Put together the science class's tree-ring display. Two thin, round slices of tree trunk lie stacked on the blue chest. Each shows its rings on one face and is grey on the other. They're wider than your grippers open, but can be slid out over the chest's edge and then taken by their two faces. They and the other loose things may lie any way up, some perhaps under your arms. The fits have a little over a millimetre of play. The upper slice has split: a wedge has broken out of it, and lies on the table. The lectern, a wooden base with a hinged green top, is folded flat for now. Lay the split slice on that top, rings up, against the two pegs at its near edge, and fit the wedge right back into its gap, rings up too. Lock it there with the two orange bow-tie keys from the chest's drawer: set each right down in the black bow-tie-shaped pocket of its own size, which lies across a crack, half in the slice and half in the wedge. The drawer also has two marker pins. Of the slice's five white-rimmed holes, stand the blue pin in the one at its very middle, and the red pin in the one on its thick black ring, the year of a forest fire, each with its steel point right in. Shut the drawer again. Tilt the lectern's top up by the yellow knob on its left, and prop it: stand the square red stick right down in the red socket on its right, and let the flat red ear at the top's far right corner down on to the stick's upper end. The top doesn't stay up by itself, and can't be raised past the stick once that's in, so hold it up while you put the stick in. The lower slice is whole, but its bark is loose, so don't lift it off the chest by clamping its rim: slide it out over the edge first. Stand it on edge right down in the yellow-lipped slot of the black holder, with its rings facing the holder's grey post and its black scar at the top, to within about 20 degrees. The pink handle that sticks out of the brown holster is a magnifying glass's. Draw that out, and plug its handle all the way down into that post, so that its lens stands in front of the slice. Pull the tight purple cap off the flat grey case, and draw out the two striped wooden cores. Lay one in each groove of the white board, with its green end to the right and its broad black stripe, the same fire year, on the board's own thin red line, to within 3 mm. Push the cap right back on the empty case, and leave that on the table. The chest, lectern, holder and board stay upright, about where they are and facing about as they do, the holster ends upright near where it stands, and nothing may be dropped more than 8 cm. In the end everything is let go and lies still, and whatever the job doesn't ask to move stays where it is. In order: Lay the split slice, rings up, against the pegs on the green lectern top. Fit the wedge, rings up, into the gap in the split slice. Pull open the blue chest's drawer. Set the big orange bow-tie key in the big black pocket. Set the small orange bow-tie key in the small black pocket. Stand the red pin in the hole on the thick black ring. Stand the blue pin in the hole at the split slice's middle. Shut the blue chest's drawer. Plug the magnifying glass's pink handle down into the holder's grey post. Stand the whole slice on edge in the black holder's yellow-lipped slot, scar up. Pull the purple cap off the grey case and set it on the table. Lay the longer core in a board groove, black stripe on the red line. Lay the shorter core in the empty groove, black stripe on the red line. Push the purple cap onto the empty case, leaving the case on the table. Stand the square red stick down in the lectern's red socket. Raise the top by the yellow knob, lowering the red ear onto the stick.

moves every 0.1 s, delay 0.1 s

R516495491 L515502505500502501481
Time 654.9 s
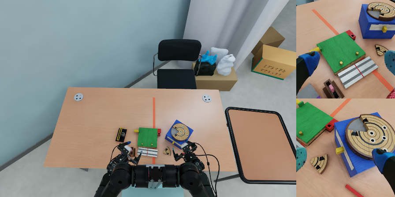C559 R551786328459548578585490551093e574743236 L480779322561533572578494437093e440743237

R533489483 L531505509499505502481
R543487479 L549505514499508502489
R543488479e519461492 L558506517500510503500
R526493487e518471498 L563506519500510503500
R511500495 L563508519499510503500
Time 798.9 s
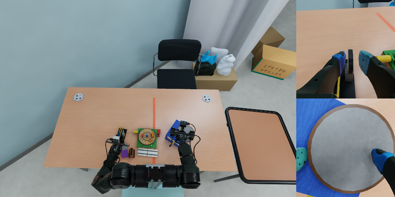C559 R563802354523587544596486477092e561763279 L449799353517520596598499482018e434754263

R498491505503500499500 L500494497
R500496502
R499497502 L498501499
R499497502 L498501499
R499497502 L498501499
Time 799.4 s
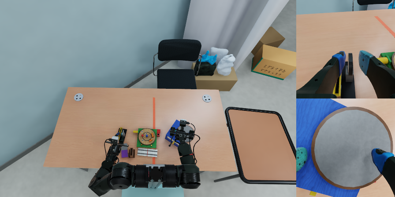C559 R562800355524586545596486477092e561763280 L449796352518519596598500482018e432751261

R500498502
hold
hold
R502493494502495496460
R504486487503491491460
R507490478506485484460
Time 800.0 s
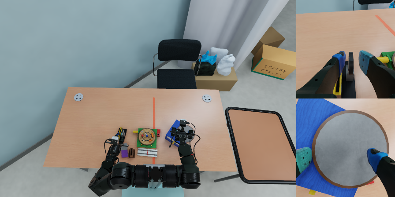C559 R563797354526584548596482480069e563763277 L449796351517520596598500482018e432751261

R507496472508480479469
R507501466508478477481
R506500466508478478493
R506501468507479478500
R507503469507479478500
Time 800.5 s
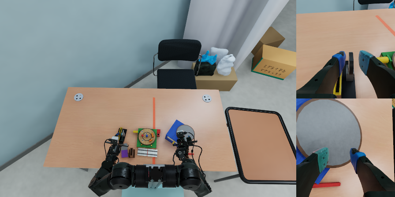C559 R568793342533561572585447505029e573757257 L449796351517520596598500482018e432751261

R508507473507479478500
R509511477506480477500e507481477
R511516483506480476500e500490484
R513518487507481477500
R514518492508482477500
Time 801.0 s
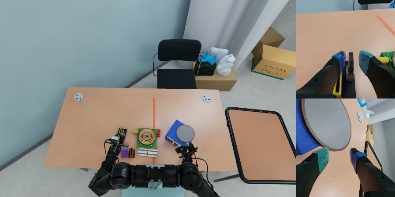C559 R571794333521534592551416520029e579747246 L449796351517520596598500482018e432751261

R514517495508482477500
R513518497508481477500e490511504
R513518497508481476500e478519501
R514516504505489483500
R512511513503495489500
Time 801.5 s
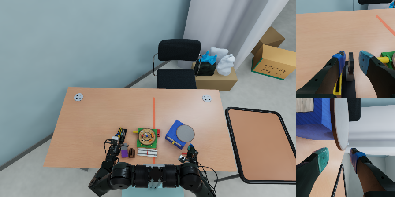C559 R574802331495515599507401516029e576751248 L448796351517520596598500482018e432751261

R506503512503497495500
R504502504
R503502499
R501502499
R500502499
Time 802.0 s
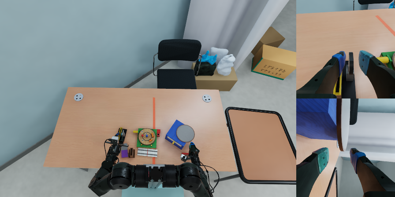C559 R576803335492512599499401512029e573755251 L448796351517520596598500482018e432751261

R500502499
R500502499
R501501499
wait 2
R500500507
R499501513
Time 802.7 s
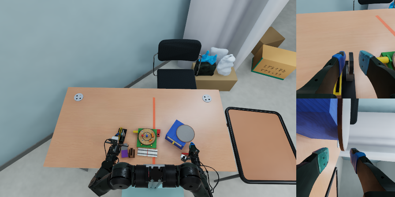C559 R576803335492512599499401512029e572755251 L448796351517520596598500482018e432751261

R498500515499500500500
R498501512e491507505
R497500509e489507503
R500499509
R501499506
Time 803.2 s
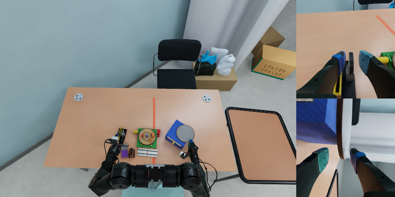C559 R575804340492514599499401514029e570758254 L448796351517520596598500482018e432751261

R500500507
R500500507
R499500507e491505504
R499500503e491505502
hold
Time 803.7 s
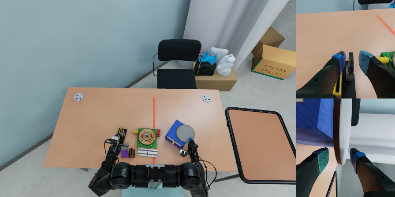C559 R575804343492514599499401514029e568759256 L448796351517520596598500482018e432751261

R501500501500500500471
R500500501500499500471
R500500500500499500485
R500503499498500500494
R500502499499500500494
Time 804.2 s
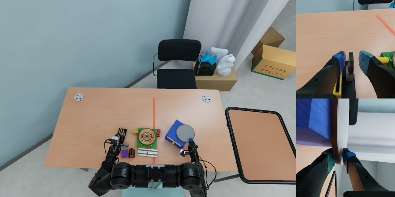C559 R576803344492512599499401512007e567760255 L448796351517520596598500482018e432751261

R499502500499500500494
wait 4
R503488498
R506474496
R494469495496494506494
R480468498494489513494
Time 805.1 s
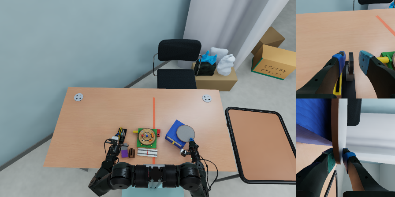C559 R576800342491518598501402518006e569757252 L448796351517520596598500482018e432751261

R466471501492484518495
R460474501490483522495
R460473504490483522495
R461472505490483522495
R463476505490483522495
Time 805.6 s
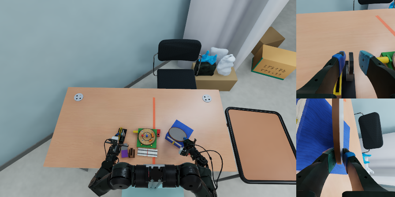C559 R560792341457533584526415546006e577751250 L448796351517520596598500482018e432751261

R464478506490484522495
R464484505489484522495
R464486505489484523495
R465490506489485523495
R464492506489485523495
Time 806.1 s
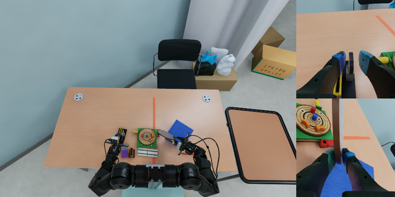C559 R540786340423528557536445576006e580753261 L448796351517520596598500482018e432751261

R464493506488485524495
R464493506488485524495e494504542
R471494507490489520495e495501538
R476496506492490515495
R487495506497496509495
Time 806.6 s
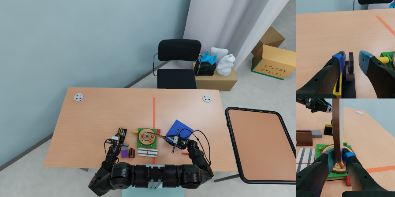C559 R523786340404506529527480594006e577756277 L448796351517520596598500482018e432751261

R496495506501500503495
R500495504
R501495503
R501495503
R500495503
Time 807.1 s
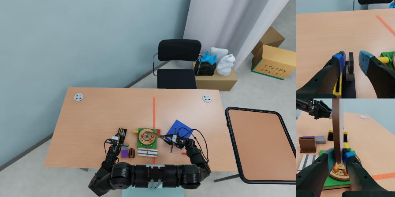C559 R520786341403503526525483595006e575756281 L448796351517520596598500482018e432751261

R500495503
R500496502
R501498502
R501498501
R500499501
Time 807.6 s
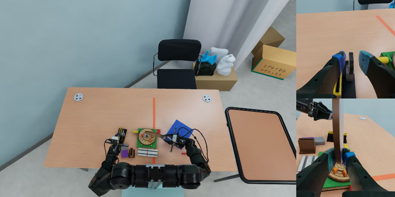C559 R520785341403502526525483595006e576756281 L448796351517520596598500482018e431751261

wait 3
R517499499504498497495 L510495493500505507510
R534497498507496493495 L521489487500511515510
R547501499511493485495 L530481481500516522506
R548502498515490481495e526471514 L535478477500519525500
R519509502519490479495e515479514 L537479475500520526500
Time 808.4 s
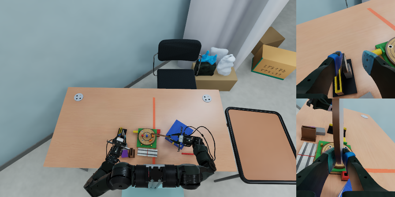C559 R533783340402510519515468593006e581751283 L456791346526526593591525468028e427745259

R491516505522490478495 L537482475499520526500
R463518506522490482495 L537486477500519525500
R452515510521492485495 L537488478501519525500
R442514510517494490495 L537494477500519525500
R437513509514495493495 L538496477500519525500
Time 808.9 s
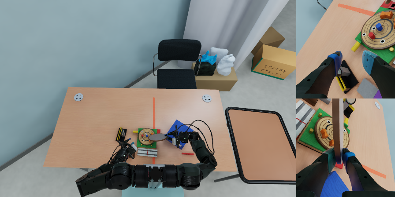C559 R525792345409538516486436576006e582749289 L473786334538544581553562442028e420735261

R445512506510496495495 L532503488500514519500
R456509505508497496495 L527507499500510513500
R478506504504499497495 L514506503500505507500
R493503501 L505502502
R501503501
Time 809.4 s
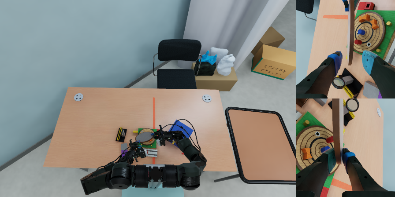C559 R503796347411542517478427565006e571754293 L485787330541554574524572435028e423741263

R502502501
R501502500
R501502500
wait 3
L502503505
L503505508
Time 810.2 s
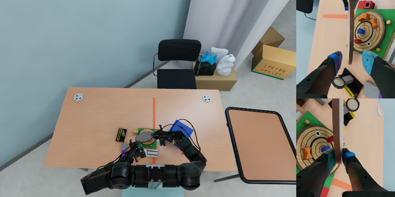C559 R504796347411542517478427565006e571754293 L485788330540554574523572435028e423741264

L504505508
L503505507
L504504506
L503502505
L503502504
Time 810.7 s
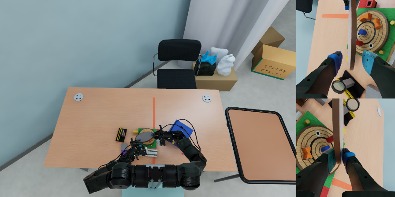C559 R504796347411542517478427565006e571754293 L486790334540554574523572435028e425745265

L503503505
L503503504
L502501502
hold
L501500499500500500472
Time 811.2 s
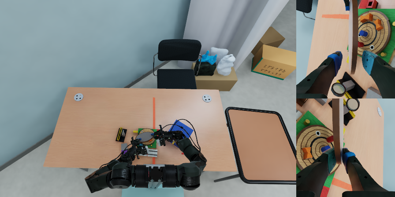C559 R504796347411542517478427565006e571754293 L487791335540554574523572435028e426746266

L502500499500500500472
L502500500500500499487
hold
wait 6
R500500500500500500514
R500500500500500500509
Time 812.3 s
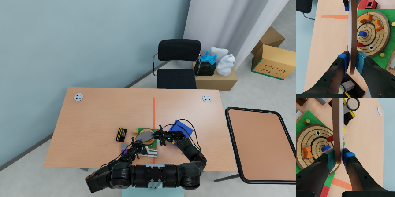C559 R504796347411542517478427565007e572754293 L487792335540554574522572435006e427747266

R509495498500500500505
R518491496
R523489495
R521490494
R511493496 L485491501499497496496
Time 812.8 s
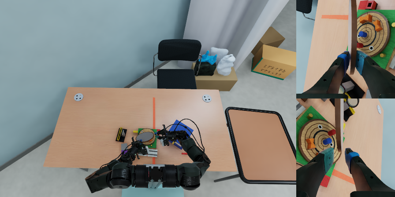C559 R511793347412543518477427564014e576752291 L488791335540554574523572435006e426745266

R503498498 L471483503499493492496
R499499497 L454474508500489489496
R499500498 L449470507499488485496
R499499498 L443475510500484482496
L443482510499482479496
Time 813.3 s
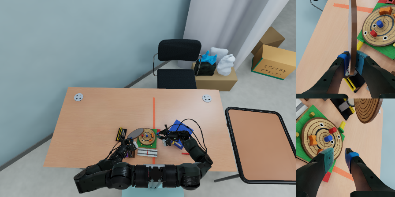C559 R513792346412544518477427564014e578751290 L469781338539547579550561439006e417729265

L445495510497481479496
L449501511497481479496
L458507510498481477496
L462512511498481477496
L477529510498480476496e516556470
